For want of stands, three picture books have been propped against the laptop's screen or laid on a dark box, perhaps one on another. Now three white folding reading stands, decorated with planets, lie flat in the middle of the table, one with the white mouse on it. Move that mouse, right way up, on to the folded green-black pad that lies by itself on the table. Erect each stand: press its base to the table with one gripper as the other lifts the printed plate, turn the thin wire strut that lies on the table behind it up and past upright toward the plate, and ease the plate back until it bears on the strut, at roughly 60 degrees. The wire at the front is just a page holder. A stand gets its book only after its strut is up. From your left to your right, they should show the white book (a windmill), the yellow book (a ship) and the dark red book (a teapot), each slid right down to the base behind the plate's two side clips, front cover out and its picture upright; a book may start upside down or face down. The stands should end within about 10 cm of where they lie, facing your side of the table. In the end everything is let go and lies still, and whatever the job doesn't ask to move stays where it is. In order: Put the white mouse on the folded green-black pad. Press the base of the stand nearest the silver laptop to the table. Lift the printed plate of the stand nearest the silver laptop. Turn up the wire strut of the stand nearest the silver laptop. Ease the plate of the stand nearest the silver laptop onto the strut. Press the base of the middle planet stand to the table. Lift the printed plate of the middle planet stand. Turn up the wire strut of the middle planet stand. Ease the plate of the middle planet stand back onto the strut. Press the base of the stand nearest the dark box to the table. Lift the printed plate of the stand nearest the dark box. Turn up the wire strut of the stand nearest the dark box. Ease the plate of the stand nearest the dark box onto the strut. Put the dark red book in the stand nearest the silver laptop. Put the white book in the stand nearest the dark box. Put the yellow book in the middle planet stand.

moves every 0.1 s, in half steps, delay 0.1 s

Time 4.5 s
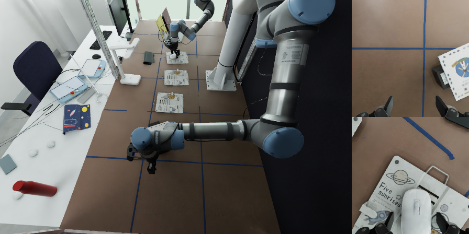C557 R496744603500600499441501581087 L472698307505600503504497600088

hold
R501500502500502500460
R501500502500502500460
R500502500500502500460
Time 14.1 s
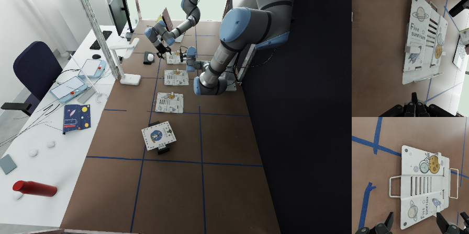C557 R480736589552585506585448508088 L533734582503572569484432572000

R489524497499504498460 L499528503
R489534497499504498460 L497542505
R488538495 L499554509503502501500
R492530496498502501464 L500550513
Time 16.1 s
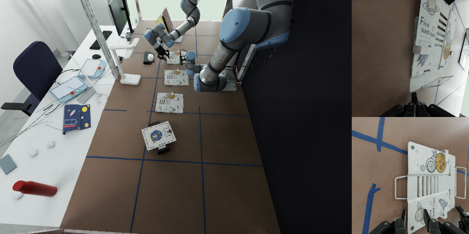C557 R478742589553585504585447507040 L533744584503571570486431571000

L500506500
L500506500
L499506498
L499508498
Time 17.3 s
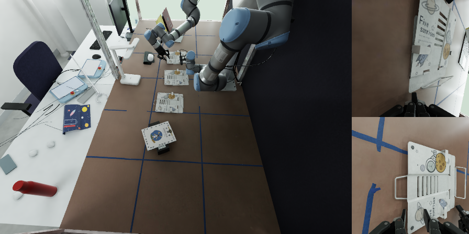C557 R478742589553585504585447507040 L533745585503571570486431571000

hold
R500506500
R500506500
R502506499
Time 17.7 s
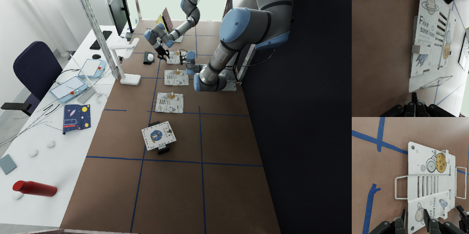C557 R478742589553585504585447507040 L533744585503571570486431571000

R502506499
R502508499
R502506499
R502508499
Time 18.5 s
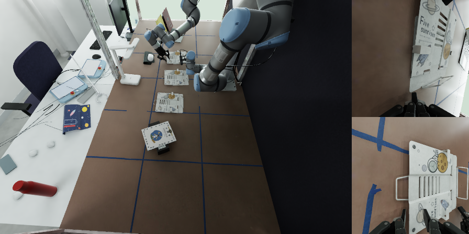C557 R478743589553585504585447507040 L533744585503571570486431571000

R499508498
R501508497
R501508497
R501508496
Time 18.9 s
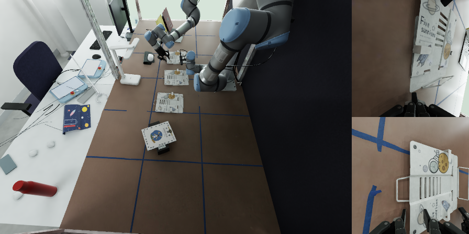C557 R478744589553585504585447507040 L533745584503571570486431571000

R500500500
hold
R501498502
R503496501
hold
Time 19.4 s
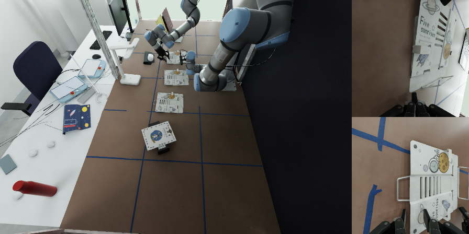C557 R478744589553585504585447507040 L533745585503571570486431571000

hold
hold
hold
hold
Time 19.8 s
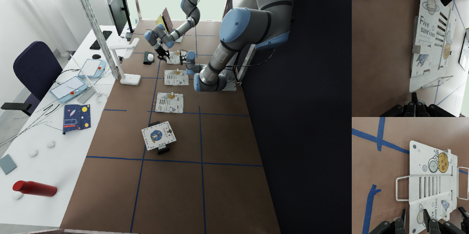C557 R478744589553585504585447507040 L533744585503571570486431571000

R504498501 L500504500
R510498499 L500506500
R515498500 L500508500
R518498498 L500508500
R518500498 L500508500
R518500498 L500508500
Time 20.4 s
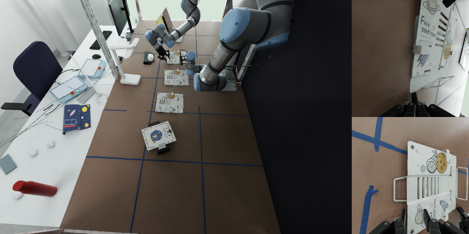C557 R480743589553585504585447507040 L533745585503571570486431571000

R514502498 L499508498
R510502499 L499508498
R508498498 L499508496
R508494498 L501508496
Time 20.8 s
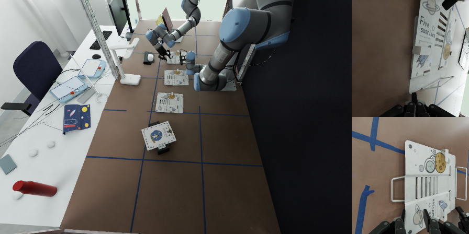C557 R481743590553585504585447507041 L533745585503571570486431571000

R508486498 L501508496
R508478498 L501508496
R508464498 L500508494
R508452500 L498508494
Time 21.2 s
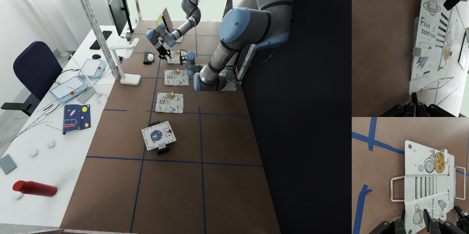C557 R482742589553585504585447507041 L533745585503571571486430570000

R513438500 L498508494
R517426501 L498508494
R528414502 L498508494
R534404502 L498508494
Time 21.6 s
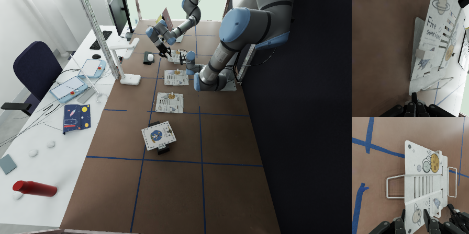C557 R483735589553585504585447507041 L533745585503571571486430570000

R547398504 L498508494
R560396504 L498508494
R573400506 L498508494
R586404507 L498508494
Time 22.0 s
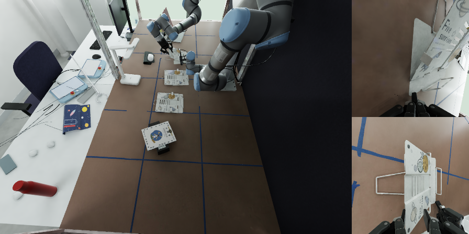C557 R488723590553585504585447507041 L533745585503571571486430570000

R597412507 L498508494
R604418509 L498508494
R609430508 L498508494
R614438508 L498508494
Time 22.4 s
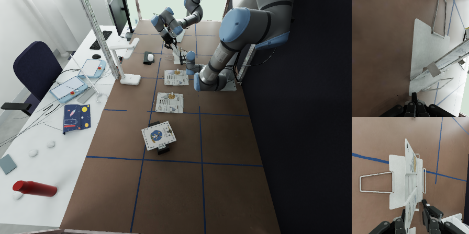C557 R499712591553585504585447507041 L533745585503571571486430570000

R616448508 L498508494
R616454508 L498508494
R611464507 L498508494
R607472506 L498508494
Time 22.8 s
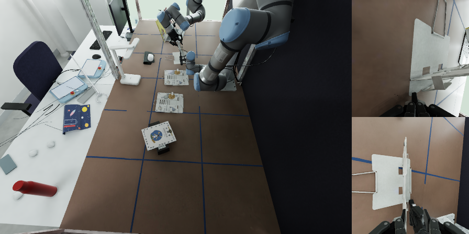C557 R512705592553585504585447507041 L533745585503571571486430570000

R598482505 L498508494
R590488505 L498508494
R576494503 L498508494
R564498503 L498508494
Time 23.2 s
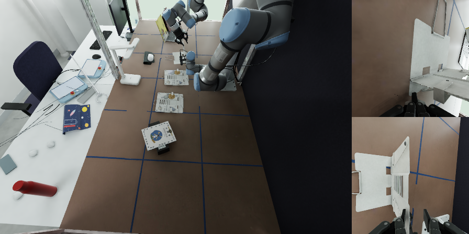C557 R524702593553585504585447507041 L533745585503571571486430570000

R547500502 L498508494
R532502501 L498508494
R518502498 L498508494
R511502496 L498508494
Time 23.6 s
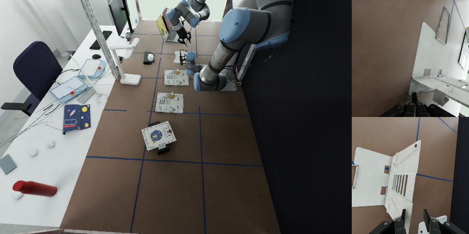C557 R530702594553585504585447507041 L533745585503571571486430570000

R492488496 L498508494
R477476495 L498508494
R437468493498500507500 L498508494
R400464487498500515500 L498508494
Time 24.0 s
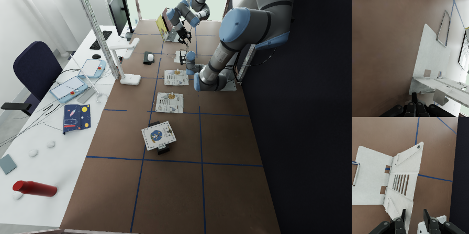C557 R531702594553585505585447507041 L533745585503571571486430570000

R356476489498500528500 L498508494
R325486490497500537500 L498508494
R307516500497500545500 L498508494
R300542510496500547500 L498508494
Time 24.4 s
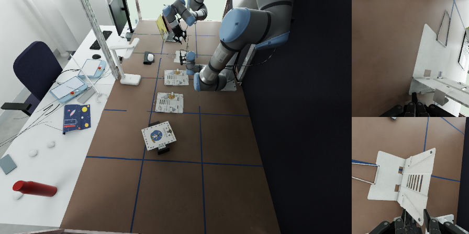C557 R515698593544589504589455507041 L533745585503571571486430570000

R302570524495500550500 L498508494
R306592536495500550500 L498508494
R316610543495500550500 L498508494
R325624549496500547500 L498508494
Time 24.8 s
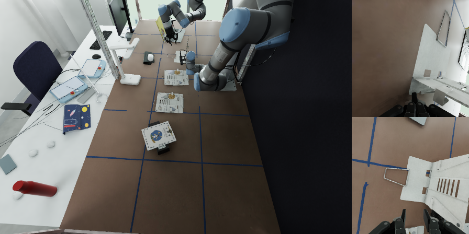C557 R492705595525597502596474508041 L533745585503571571486430570000

R354638542496500541500 L498508494
R381650535498500532500 L498508494
R420648525499500523500 L498508494
R452644513498500513500 L498508494
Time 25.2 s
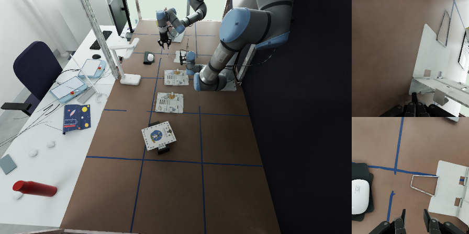C557 R473721600508600501599492508041 L533745585503571571486430570000

R475620508499500509500 L498508494
R489598504 L498508494
R496566501 L498508494
R500542500 L498508494
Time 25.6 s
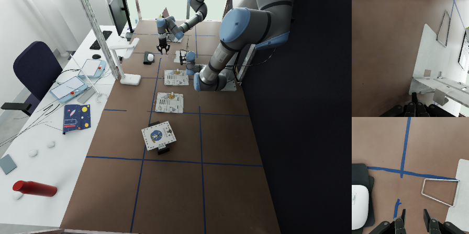C557 R468736602503600500600497508041 L533745585503571571486430570000

R501524497 L498508494
R501512497 L498508494
R501506497 L498508494
L498508494
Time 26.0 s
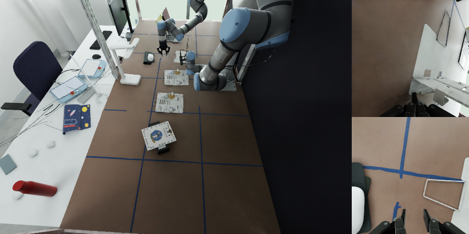C557 R468740602503600500600497508041 L533745585503571571486430570000

L498508494
L498508494
R499496498 L498508494
R499496498 L498508494
R499496498 L498508494
R499496498 L498508494
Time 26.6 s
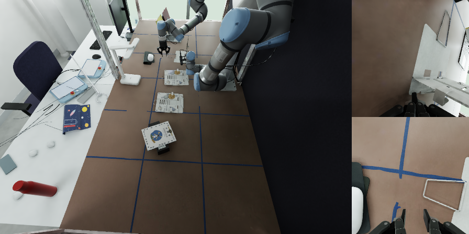C557 R469740602503600500600497508041 L533745585503571571486430570000

L498508494
L498508494
L498508494
L498508494
L498508494
R508506520501510497477 L498508494
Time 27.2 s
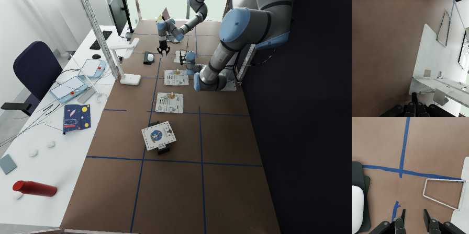C557 R469740601503600500600497508041 L533745585503571571486430570000

R516512539501518496477 L498508494
R530518564500530494477 L498508494
R541524584500538492490 L498508494
R536532575500534494489 L498508494
